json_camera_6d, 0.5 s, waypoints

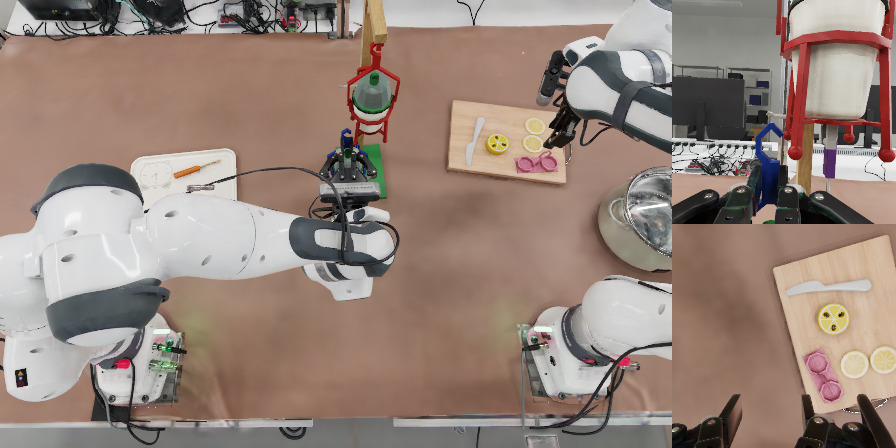R 490 -201 903, 0 36 93, 39 -86 32, 50. L 26 -183 913, -3 -96 26, 100 -5 -4, 14. Camera 1045, -1 -36 -93
{"right": {"position": [0.490, -0.201, 0.903], "rotation": [-0.919, -0.367, 0.144, 0.394, -0.860, 0.325], "gripper": 0.050}, "left": {"position": [0.026, -0.183, 0.913], "rotation": [-0.047, -0.262, -0.964, 0.998, -0.046, -0.036], "gripper": 0.014}}

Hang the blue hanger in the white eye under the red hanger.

{"right": {"position": [0.490, -0.201, 0.903], "rotation": [-0.919, -0.367, 0.144, 0.394, -0.860, 0.324], "gripper": 0.050}, "left": {"position": [0.026, -0.183, 0.913], "rotation": [-0.009, -0.272, -0.962, 0.996, -0.082, 0.014], "gripper": 0.000}}
